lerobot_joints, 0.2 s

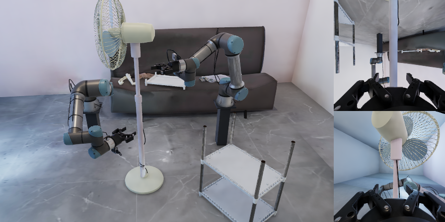R joints 206 -74 103 -209 -94 -180, -425 24 588, -38 93 0, 93 38 0, 88. L joints -84 -26 48 -22 -43 -179, -531 192 209, 75 -66 0, 66 75 1, 87. Camera -2048 6 1205, 87 -3 -49, -5 -100 -2
{"right_j1.pos": 206.2, "right_j2.pos": -74.2, "right_j3.pos": 103.2, "right_j4.pos": -209.0, "right_j5.pos": -94.0, "right_j6.pos": -179.9, "right_grip.pos": 100, "left_j1.pos": -84.2, "left_j2.pos": -25.7, "left_j3.pos": 47.6, "left_j4.pos": -21.9, "left_j5.pos": -43.0, "left_j6.pos": -179.4, "left_grip.pos": 100}

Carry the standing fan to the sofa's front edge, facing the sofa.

{"right_j1.pos": 206.2, "right_j2.pos": -74.2, "right_j3.pos": 103.2, "right_j4.pos": -209.0, "right_j5.pos": -94.0, "right_j6.pos": -179.9, "right_grip.pos": 100, "left_j1.pos": -83.9, "left_j2.pos": -28.3, "left_j3.pos": 52.2, "left_j4.pos": -24.3, "left_j5.pos": -42.7, "left_j6.pos": -179.3, "left_grip.pos": 100}
